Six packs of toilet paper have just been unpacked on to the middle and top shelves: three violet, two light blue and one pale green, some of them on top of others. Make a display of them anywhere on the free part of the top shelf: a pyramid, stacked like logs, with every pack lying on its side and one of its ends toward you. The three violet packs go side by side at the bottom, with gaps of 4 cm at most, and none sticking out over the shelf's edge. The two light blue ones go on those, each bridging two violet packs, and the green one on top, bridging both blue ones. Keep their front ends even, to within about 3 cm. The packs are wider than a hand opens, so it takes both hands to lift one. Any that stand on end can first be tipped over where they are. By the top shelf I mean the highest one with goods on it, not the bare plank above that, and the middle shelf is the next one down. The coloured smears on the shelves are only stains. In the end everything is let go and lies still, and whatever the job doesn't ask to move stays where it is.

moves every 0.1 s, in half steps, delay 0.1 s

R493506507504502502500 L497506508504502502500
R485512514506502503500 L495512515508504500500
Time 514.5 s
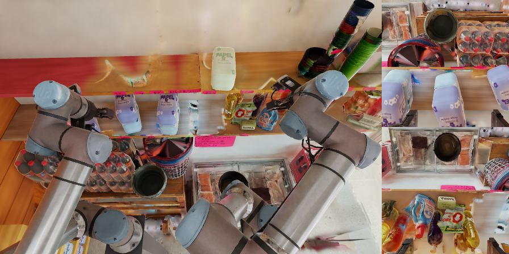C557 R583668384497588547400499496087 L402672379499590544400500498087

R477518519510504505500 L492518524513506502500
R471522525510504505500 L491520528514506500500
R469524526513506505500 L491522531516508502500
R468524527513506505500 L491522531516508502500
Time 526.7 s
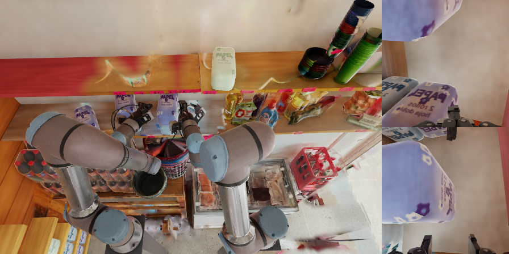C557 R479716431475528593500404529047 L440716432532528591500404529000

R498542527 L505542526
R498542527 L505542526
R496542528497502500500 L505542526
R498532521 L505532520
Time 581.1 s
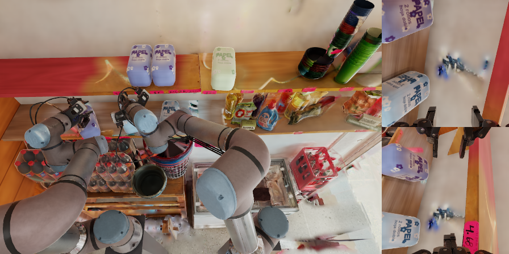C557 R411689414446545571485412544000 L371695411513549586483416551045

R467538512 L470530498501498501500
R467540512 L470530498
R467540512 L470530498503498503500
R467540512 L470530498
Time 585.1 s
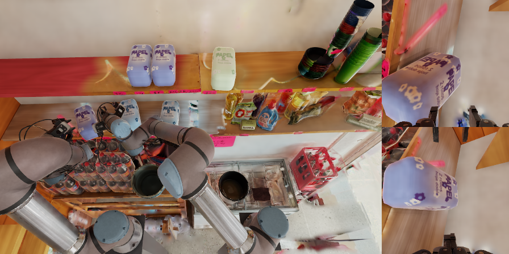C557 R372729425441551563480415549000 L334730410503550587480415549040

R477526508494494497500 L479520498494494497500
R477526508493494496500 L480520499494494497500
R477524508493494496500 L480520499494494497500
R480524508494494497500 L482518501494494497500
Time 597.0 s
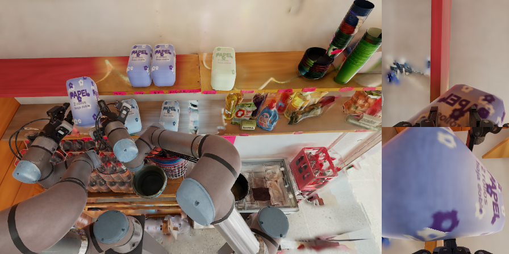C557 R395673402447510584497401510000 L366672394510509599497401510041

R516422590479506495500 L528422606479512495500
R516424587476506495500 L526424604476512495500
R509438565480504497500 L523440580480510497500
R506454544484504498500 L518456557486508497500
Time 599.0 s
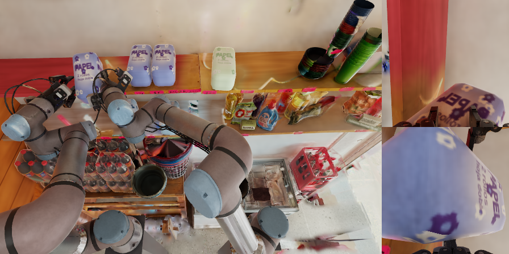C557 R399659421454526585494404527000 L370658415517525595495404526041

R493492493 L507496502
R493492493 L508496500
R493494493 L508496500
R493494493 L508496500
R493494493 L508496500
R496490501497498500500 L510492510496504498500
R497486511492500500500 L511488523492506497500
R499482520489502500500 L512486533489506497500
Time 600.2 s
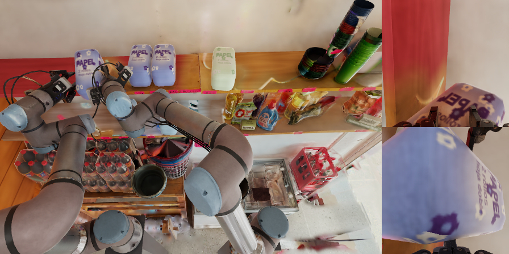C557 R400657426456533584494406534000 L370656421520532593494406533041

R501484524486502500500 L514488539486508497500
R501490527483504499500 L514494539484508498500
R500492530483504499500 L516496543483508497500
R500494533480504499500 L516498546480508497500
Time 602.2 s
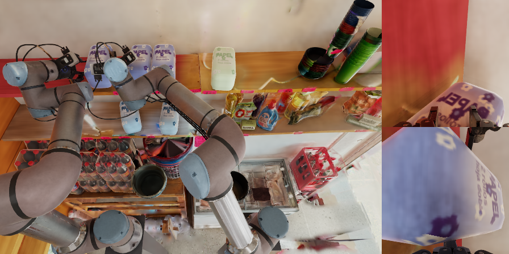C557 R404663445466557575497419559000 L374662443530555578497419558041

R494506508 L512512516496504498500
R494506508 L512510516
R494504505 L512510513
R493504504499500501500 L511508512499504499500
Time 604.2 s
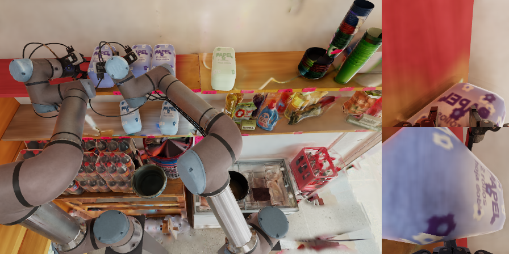C557 R405667450468559574498421562000 L375666448532557575498421561041

R493496496 L510502502
R493496496 L510502502
R493496496 L510502502
R493496496 L510502502
R493496496 L510502502
R493496496 L510502502
R499496493 L503502500
R506494492 L496502501
R505490485 L496504501497512491500
R505486476 L494504503495520483500
R504482472 L496504504495528477500
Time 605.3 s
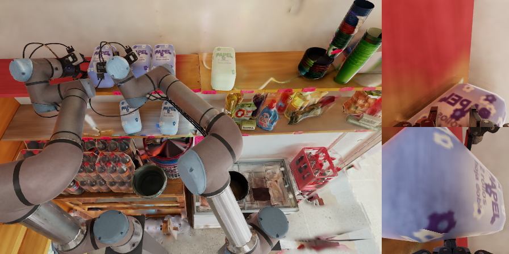C557 R405667449468559574498422562000 L375667449535557574498421562041

R504478469 L496502504494532473500
R503476465 L497502506494526479516
R503474459 L498502504492518483516
R503472456 L500504506490512490516
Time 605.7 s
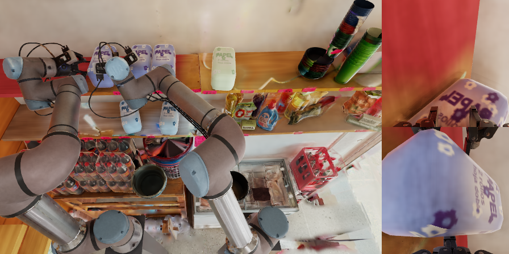C557 R406665446468559574498421562000 L374667449548555568498423564041

R501472455 L500504506490508493516
R501472455 L500504506489506494510
R501472455 L500504506489504497500
R503470453 L501504507489504497500
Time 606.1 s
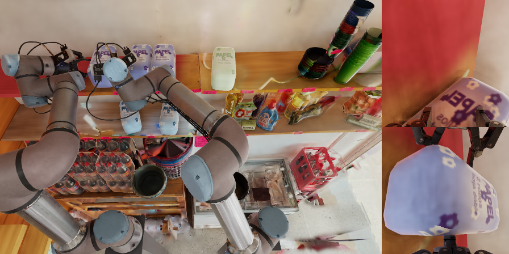C557 R406662441468559574498421562000 L374668450553556564498426567057

R504474461 L501504504490502498500
R504474461 L503504506492502497514
R503474459 L503506506490502495514
R501474458 L503506506489502497514
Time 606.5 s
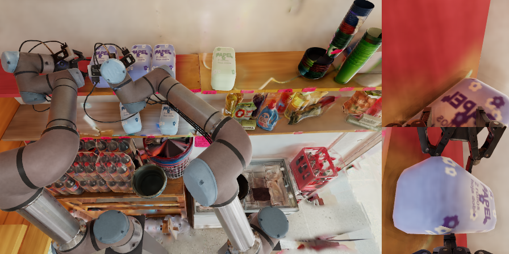C557 R406659435468559574498421562000 L375669451554558560498429570057

R501472455 L503506506489502497514
R501472455 L503506506489504497508
R503472453 L503506506489504497500
R503472453 L501506507489504497500
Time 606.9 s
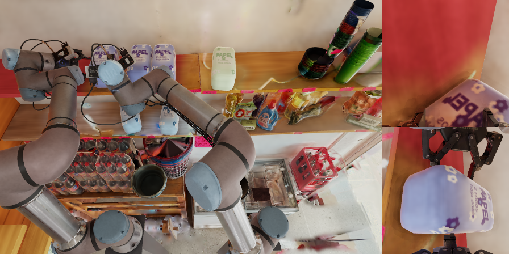C557 R406657431468559574498421562000 L375670451555560557498432573071

R503476462 L503504506492502497500
R514480471 L513502505493502498500
R526484478 L525500504
R536488483 L535500503
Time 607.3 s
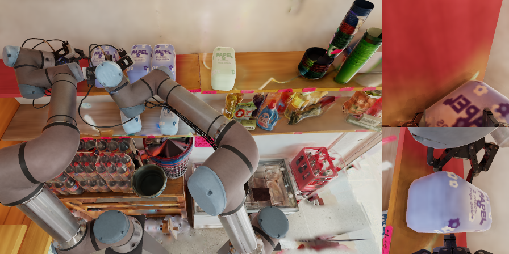C557 R407654427468559574498421562000 L375670452557562554498435576071

R543490487 L542500501
R547490492 L547498500
R544490492 L544496500
R544490492 L545496499
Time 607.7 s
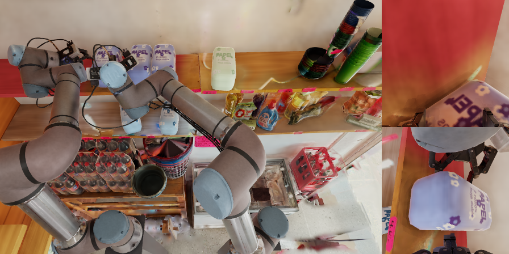C557 R411653425468559574498421562000 L380671453557562554498436577071

R544490492 L545496499
R547490492 L548496499
R548490493 L550496500
R548490493 L550496500
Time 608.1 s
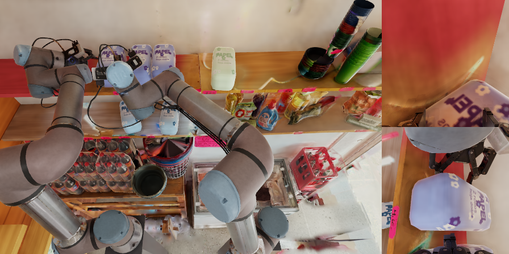C557 R417653424468559574498421562000 L385671453557562553498436577071

R546492493 L545496499
R536494494 L535496500
R528494495 L527496499
R519494496 L518496499
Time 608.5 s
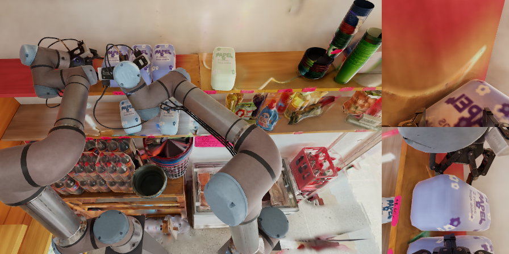C557 R422652424468559574498421562000 L391671453557562553498436577071

R511494498 L511496498
R507492493 L502492493
R503490489 L492490488
R505474462 L489474461
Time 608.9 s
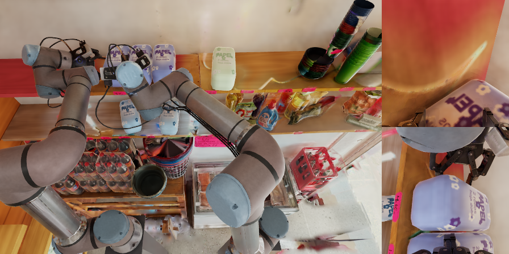C557 R424652423468559574498421562000 L392671453557562554498436577071

R506460437 L488458435
R508448413 L490444411
R509438398 L492436398
R507450417 L494448418
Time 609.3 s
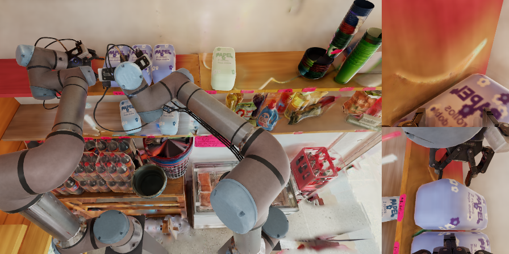C557 R424647416467559574498421562000 L391666445557562554498436577071

R505466441 L496464440
R504480466 L498478466
R502490482 L499488482
R502494490 L499492490
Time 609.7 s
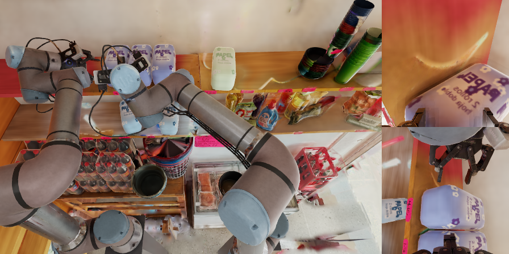C557 R425643409467559574498421562000 L390662439557562554498436577071

R500496494 L500496494
L500496497
hold
hold
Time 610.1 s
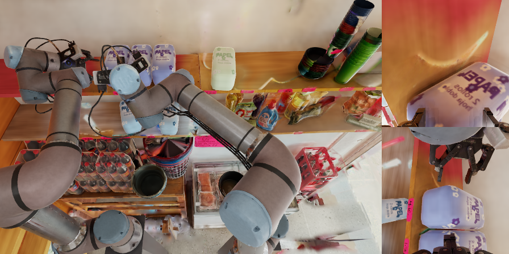C557 R425642408468559574498421562000 L390661438557562554498436577071

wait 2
R503508500503496500500 L499508490501496499500
R506516495503490500500 L498514483504490499500
R509524492506486500500 L497522473506486500500
R512528492506484500500 L495526466506484500500
R512530489506482500500 L494528464507482502500
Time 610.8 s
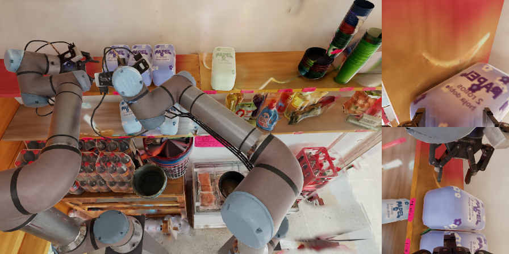C557 R426644408465558574496420560000 L390663435555561557495434575071

R512532489506482500500 L496530463507482502500
R513532488506482500500 L496530463507482502500
R510526490506486500500 L497524470506486500500
R510528493506488500500 L498526472507486502500
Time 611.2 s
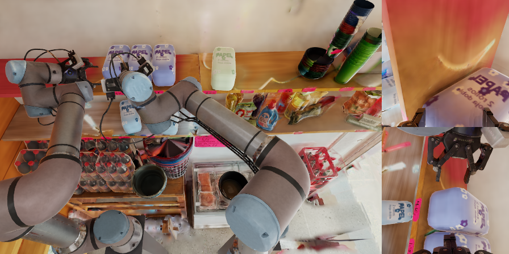C557 R427647406460556572492419558000 L390666431551560562490433573071

R509532497507488502500 L498526472507486502500
R508536500507486502500 L498530469508486503500
R508540503507486502500 L497532467510484505500
R508544503507484502500 L498534466510484505500
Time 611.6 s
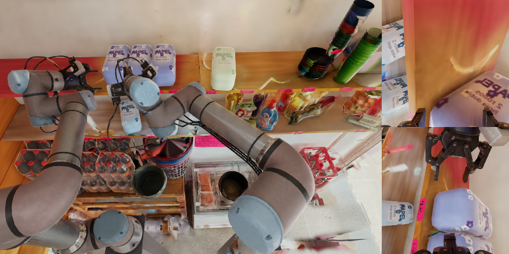C557 R428652406455554571489417555000 L389669427546558567486430570071

R508544503507484502500 L498534466510484505500
R508542503507486502500 L498532469510484505500
R507542504507488502500 L497532470511486503500
R504544507507488502500 L497532473513486505500
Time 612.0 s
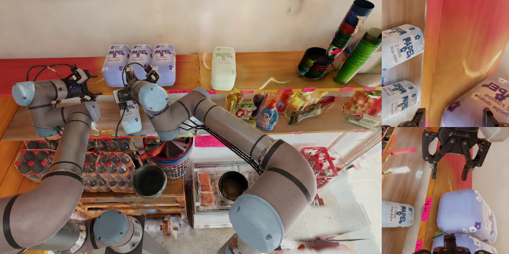C557 R429657406450551570487416552000 L389673423541556572483427566071

R503546509508490503500 L497532473513488505500
R501548510508490503500 L498532474511488506500
R500552511507490502500 L498532474511488506500
R500552511507490502500 L498532474511488506500
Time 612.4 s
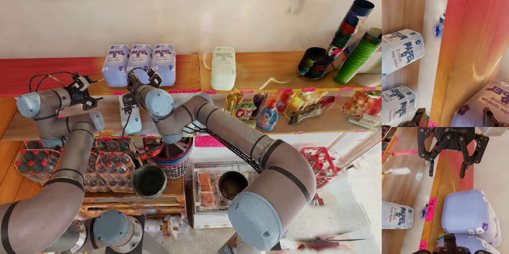C557 R429662407447548570486414549000 L389677420536553577481423561071

R498552513507490502500 L498532474511488506500
R498550513507492502500 L499532476511488506500
R498550513507492502500 L498532477511490506500
R497552514507494502500 L498532480510490505500
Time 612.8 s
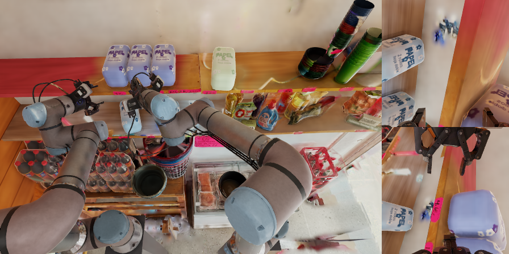C557 R429667408444546569485413546000 L389681418531551581480421557071

R497552514506494500500 L496532481510492505500
R495552513504494502500 L496532481510492505500
R494552514504496502500 L496532481508492506500
R494552514504496502500 L498532483508492506500
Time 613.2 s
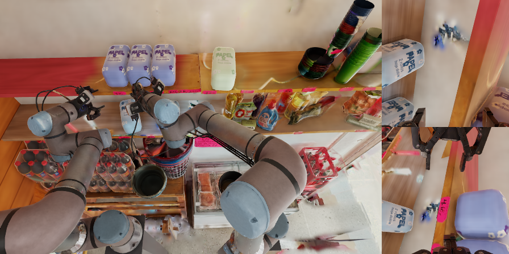C557 R429673410442544569484411543000 L388685415527547584480418553071

R494552514 L498532483508492506500
R494550514504496502500 L498532483508494506500
R494550514 L498532489507496504495
R495550515 L497534491506498503495
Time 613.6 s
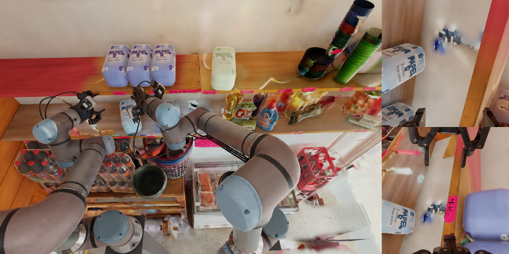C557 R428678411441542569484410542000 L388688413523545586480416550071

R495552515 L497536497504498502495
R494552517500502500500 L497538500503500503490
R494552517 L496538501
R494552517 L496538501503500503500
